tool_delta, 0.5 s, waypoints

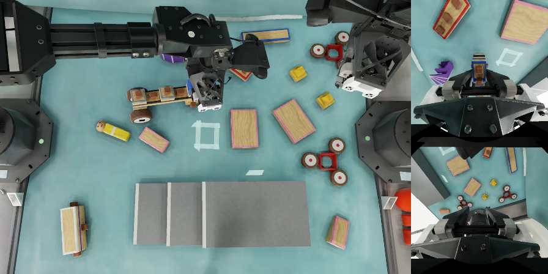R 251 434 214, 1 100 0, 36 0 93, 46. L -13 600 247, -18 98 0, 21 4 -98, 31. Camera 668, 1 98 21, 100 -1 0

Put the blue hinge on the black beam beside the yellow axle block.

R499500501500500500501 L498501519497492500469
